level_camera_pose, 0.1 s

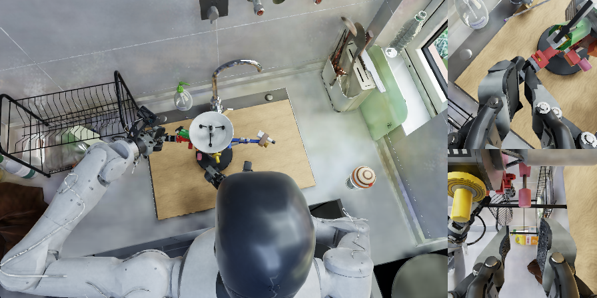R -67 1098 296, -67 1 75, 1 100 0, 29. L -217 998 391, 51 64 58, 78 -6 -62, 0. Camera 1243, -1 95 32, 100 1 0
R483774324433501575501600500029 L446750348551564558578494438000

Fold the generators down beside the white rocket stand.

R480774328434500575500600500030 L444754351551565556578492438000
